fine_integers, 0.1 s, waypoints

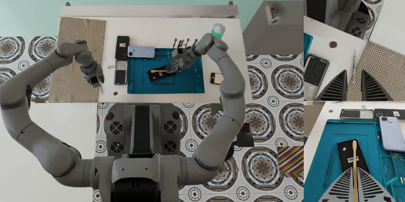R 579 -159 30, -4 56 -83, 100 5 -1, 9. L 493 243 59, 0 0 -100, -35 94 0, 37. Camera -6 -43 1244, 31 -1 -95, -2 -100 1
57918,-15926,3049,-18321,-19197,-5443,934,49311,24323,5934,-5645,30899,62,3725

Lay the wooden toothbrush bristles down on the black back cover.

58204,-15826,3131,-18216,-19310,-5521,2816,49265,24383,5947,-5737,30812,-20,3780
